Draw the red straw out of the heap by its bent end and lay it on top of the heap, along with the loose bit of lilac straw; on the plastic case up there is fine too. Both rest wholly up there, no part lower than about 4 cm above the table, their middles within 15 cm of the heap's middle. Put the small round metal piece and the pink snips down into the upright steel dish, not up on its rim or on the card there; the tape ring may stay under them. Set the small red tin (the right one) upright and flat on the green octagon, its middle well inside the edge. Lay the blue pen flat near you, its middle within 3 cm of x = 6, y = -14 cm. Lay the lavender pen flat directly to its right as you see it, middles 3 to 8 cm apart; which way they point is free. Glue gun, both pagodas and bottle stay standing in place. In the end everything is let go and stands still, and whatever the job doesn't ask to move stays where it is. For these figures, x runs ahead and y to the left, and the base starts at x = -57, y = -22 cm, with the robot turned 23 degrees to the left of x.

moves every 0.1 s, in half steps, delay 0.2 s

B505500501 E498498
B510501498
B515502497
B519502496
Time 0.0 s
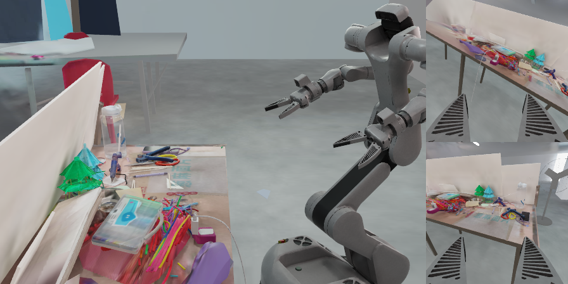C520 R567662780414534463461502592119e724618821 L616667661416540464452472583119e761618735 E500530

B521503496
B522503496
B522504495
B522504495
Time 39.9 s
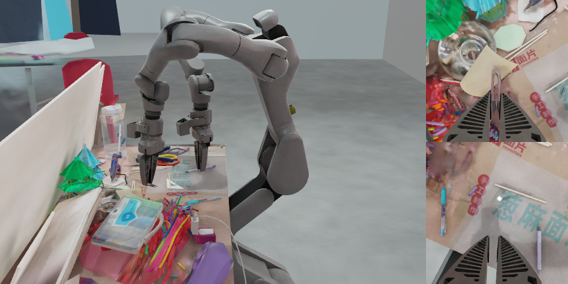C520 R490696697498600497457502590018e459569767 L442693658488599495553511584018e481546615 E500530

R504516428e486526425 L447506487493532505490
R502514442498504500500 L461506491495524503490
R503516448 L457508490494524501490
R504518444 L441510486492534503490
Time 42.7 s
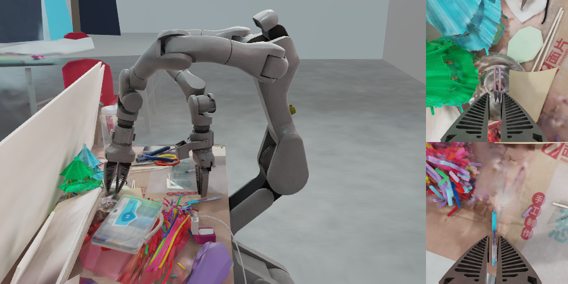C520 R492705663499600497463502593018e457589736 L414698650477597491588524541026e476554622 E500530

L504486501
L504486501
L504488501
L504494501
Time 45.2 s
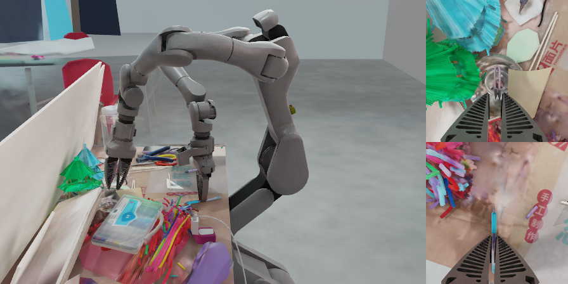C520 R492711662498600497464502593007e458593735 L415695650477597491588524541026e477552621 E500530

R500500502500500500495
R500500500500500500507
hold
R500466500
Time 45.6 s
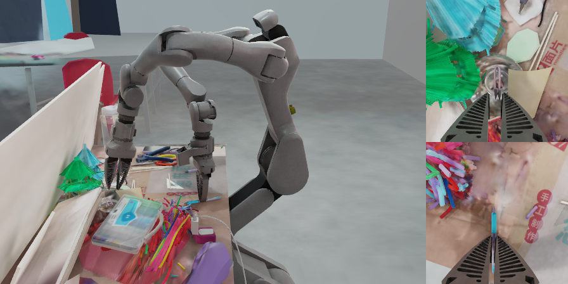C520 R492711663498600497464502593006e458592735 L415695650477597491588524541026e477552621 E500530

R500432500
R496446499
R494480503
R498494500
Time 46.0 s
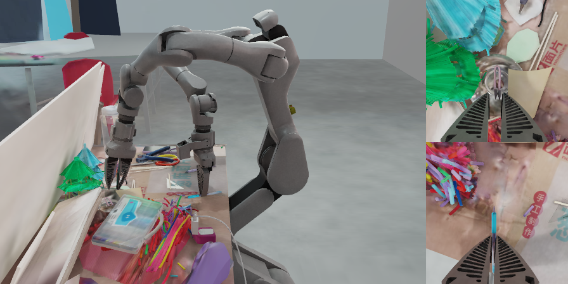C520 R492703663498600495463504593007e457589736 L415695650477597491588524541026e477552621 E500530

R500496500
R500496498
hold
hold
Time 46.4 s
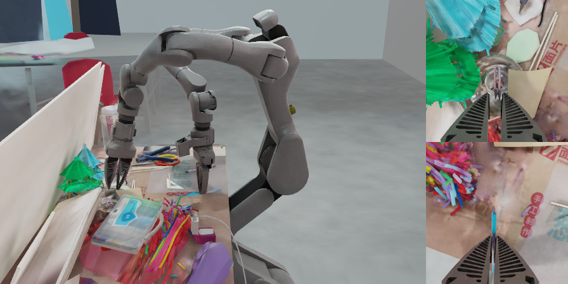C520 R492703663498600495464504593007e457588738 L415695650477597491588524541026e477552621 E500530

R498494530500498500500 L506500503502498500487
R496490558500496500500 L513502506502496500487
R492490574500494500500 L517502506502494498494
R492492543 L512502504
R494494544 L531506510503490496500
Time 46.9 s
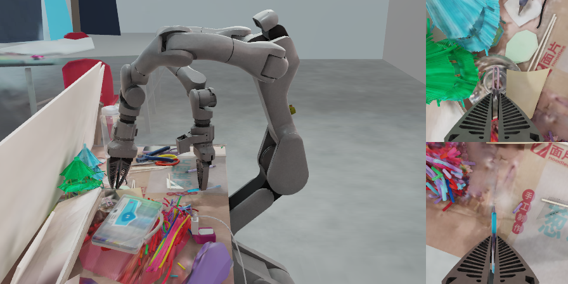C520 R492701672499600496462503592007e456585744 L417694651478597492587524544012e477552620 E500530

R496494560500494502500e501460549 L556510522505480495500
R496492574500494500500e504450561 L567514525507476495500
R492490541 L539510513503486496500
R492494543498496502500 L536508517505486497500
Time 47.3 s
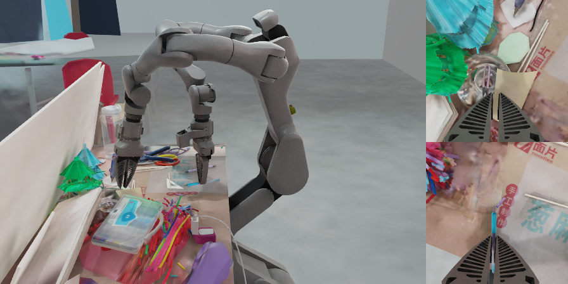C520 R491700683499600496460503591007e456579754 L426696655481598492581520555012e477553619 E500530

R494500560498494502500 L551510525506480497500
R496500574500494500500e516456559 L563512529507478495500
R496498542e510460528 L538510515505486497500
R493498539500494500500 L536510517504486499500
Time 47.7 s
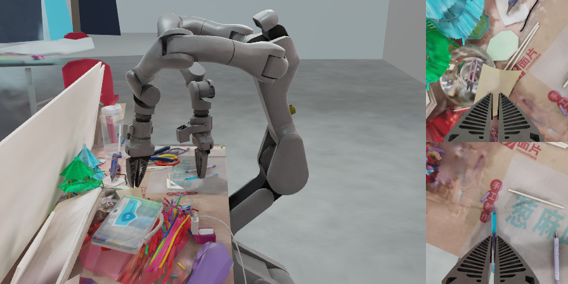C520 R490700695499600496458503591007e458573764 L436697660486599494574515565012e477553617 E500530

R494506560500492500500 L552514521505480497500
R496508572500494500500 L561518526505476495500
R499504540 L534512515503486496500
R497506540498496500500e515468522 L532512515503486496500
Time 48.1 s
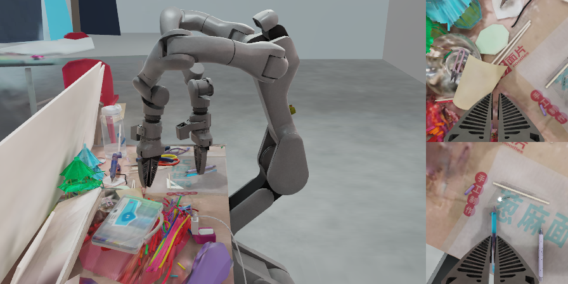C520 R489701706498600496454503589007e461567772 L446699664489599495566511574012e477554616 E500530

R496514558498494500500e522460529 L544516518505482497500
R493514570500492500500 L553520523505480497500
R495506540 L533514513503488496500
R498518526 L535516513503486496500
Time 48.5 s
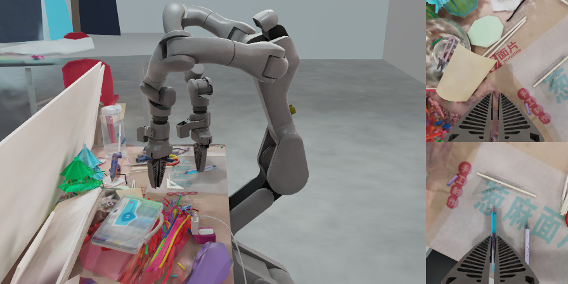C520 R488704717499600495452503588007e465562778 L454701668492600496557508581012e477555616 E500530

R500534530500496500500 L548522519503480494500e496498518
R501536522 L554524521503480494500e495496522
R499528506 L539516524502484498500
R502520500 L534514517502486498500
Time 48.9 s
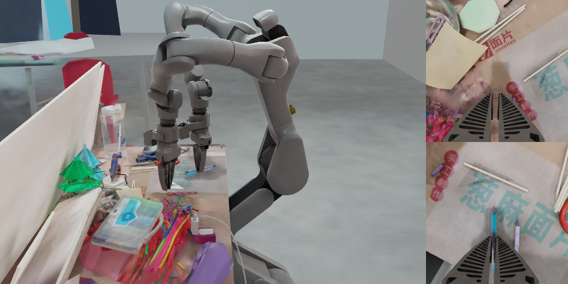C520 R488708722499600495450503587007e466562781 L463705672496600497548504588012e476556617 E500530

R502516500e499520506 L535516513503486496500
R502510502e501516508 L529514510503488496500e498496516
R502504502 L525514509503490496500e497492522
R504502503500498500514 L515506512502492500500
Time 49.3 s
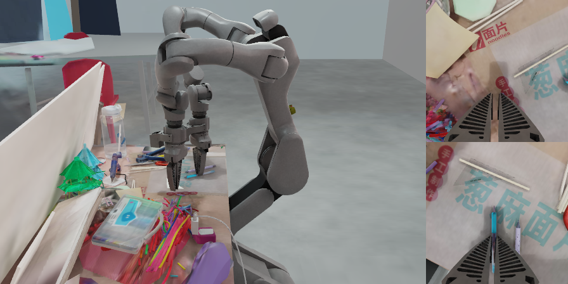C520 R487711722499600495451503587007e466565781 L470707675499600498539502592012e476557618 E500530

R504502503500498500512 L515508508500492500500
R504490503500500500507 L512506504
R504478503 L508506503
R500474502 L506504503
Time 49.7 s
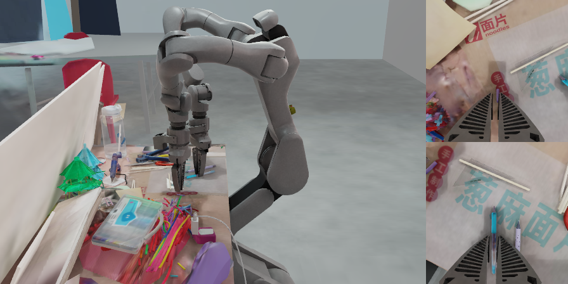C520 R488710722498600495451504587017e466565782 L472708677499600499535501594012e476556620 E500530

R499476504 L504504503
R500480502 L504504501500498498500e501492510
R500484502 L504504501e501492510
R502486502 L496502501
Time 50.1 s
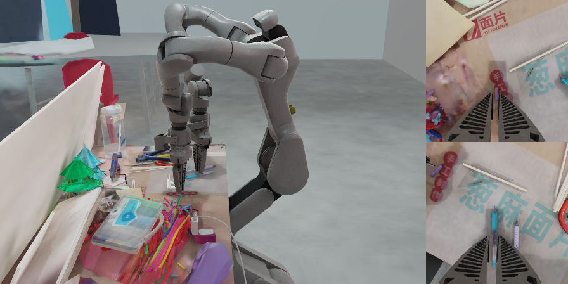C520 R488706722498600495451504587017e468562784 L474709677500600499535501594012e475556621 E500530

R502486502 L496502501
R502486502 L498502502
R500488502
R500494502
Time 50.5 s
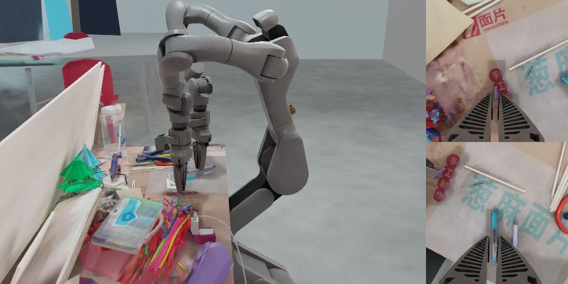C520 R488703722498600495451504587017e469560784 L474709677500600499535501594012e475556622 E500530

hold
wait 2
L498508500
L498512502
L498514502
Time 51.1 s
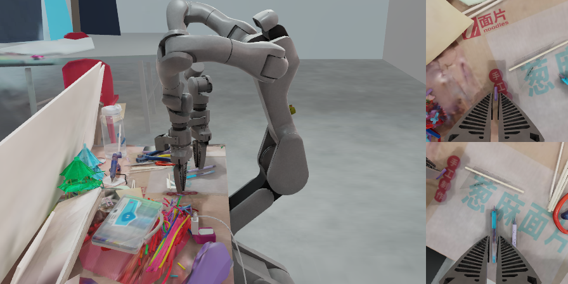C520 R487703722498600495451503587017e469559785 L474709677500600499534501594012e475556622 E500530

L498514502
L498508500
L498508500
L498510500
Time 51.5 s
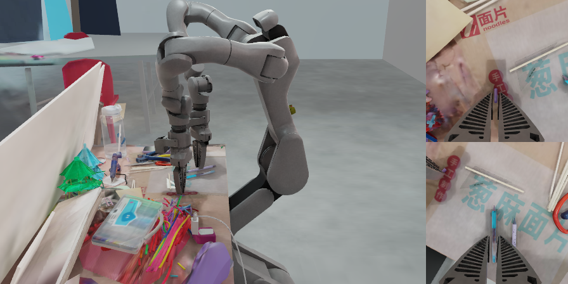C520 R488703722498600495451503587017e469559785 L474711677501600499534501594012e475558623 E500530

L498510500
L498506502
L498504502
hold
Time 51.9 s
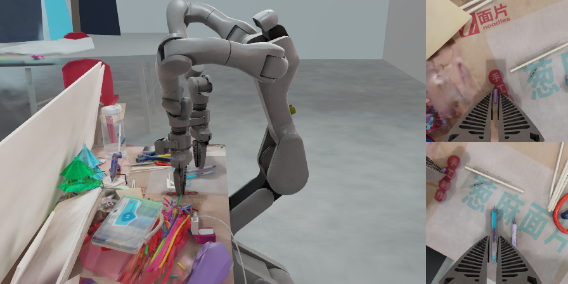C520 R488703722498600495451503587017e469559785 L474713677501600499534501594012e474559623 E500530

hold
hold
hold
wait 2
L498500500502500500488
